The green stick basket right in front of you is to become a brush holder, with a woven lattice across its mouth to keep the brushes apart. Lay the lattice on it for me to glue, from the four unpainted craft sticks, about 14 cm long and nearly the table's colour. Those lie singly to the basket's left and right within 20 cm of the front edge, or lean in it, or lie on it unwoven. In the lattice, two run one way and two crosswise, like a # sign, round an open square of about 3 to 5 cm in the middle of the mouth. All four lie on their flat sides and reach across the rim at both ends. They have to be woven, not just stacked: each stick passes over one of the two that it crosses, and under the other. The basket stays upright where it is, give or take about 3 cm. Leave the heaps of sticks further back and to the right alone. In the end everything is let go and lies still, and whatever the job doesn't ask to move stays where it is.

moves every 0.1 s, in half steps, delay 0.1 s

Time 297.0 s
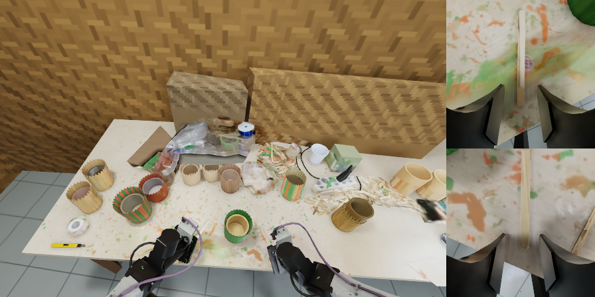C546 R556713307474574563594503535044 L474707315543565563581503442044

L501494502
L501494502
L501494502
L501494502
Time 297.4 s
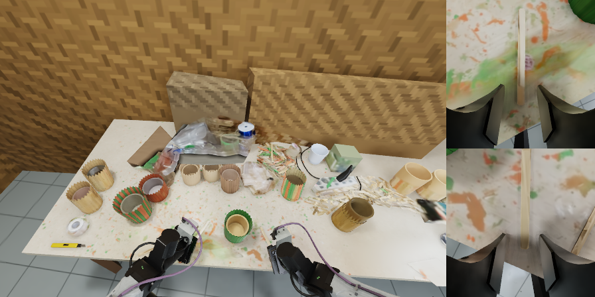C546 R556713307474574563594503535044 L474707315543565563581503441044

L501496502
hold
hold
L505498509498500501500
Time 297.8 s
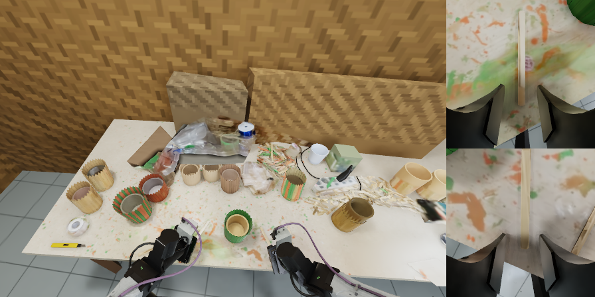C546 R556713307474574563594503535044 L474706315544564563581503441044

L511498517
L516496524
L519486531
L523468536510498494500
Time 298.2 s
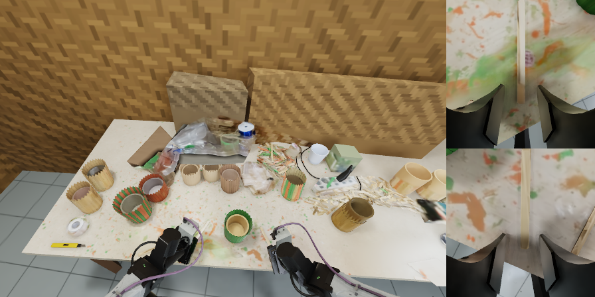C546 R556713307474574563594503535044 L474710314541569559581502441044

L525458542513498490500
L529454547513498490500
L530456549513498490500
L528458545512498491500
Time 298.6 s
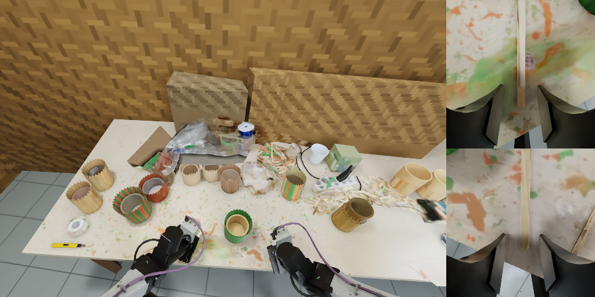C546 R556713307474574563594503535044 L474710315541570559580502441044

L523462538512498491500
L521462533512498491500
L521460533513498490500
L520462531513498490500
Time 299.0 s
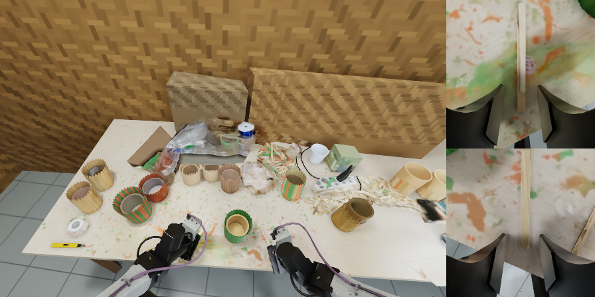C546 R556713307474574563594503535044 L475711316541571558580502441044

L520462531513498490500
L516468526510498494500
L510480515507498495500
L505494507
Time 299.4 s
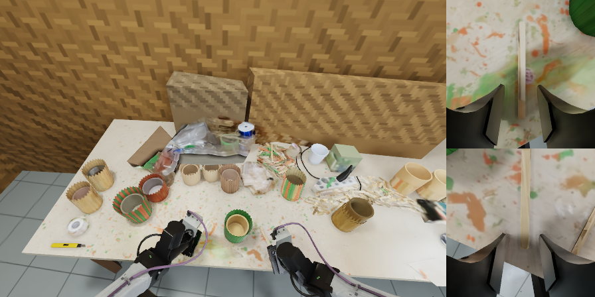C546 R556713307474574563594503535044 L477706320543566561581503441044

hold
L499504498
L499504496
L499504496
